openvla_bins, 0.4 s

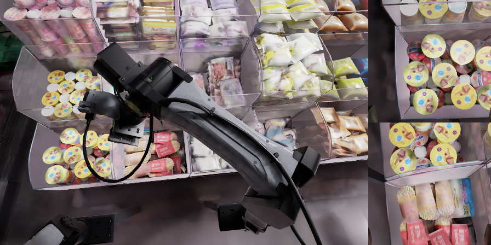R -169 10 448, -58 34 74, 1 -91 42, 81. L -470 41 380, -7 -14 99, 100 -7 6, 81. Camera 705, 4 -40 -92

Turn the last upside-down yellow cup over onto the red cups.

138 126 125 128 129 128 212 128 128 128 128 128 128 210
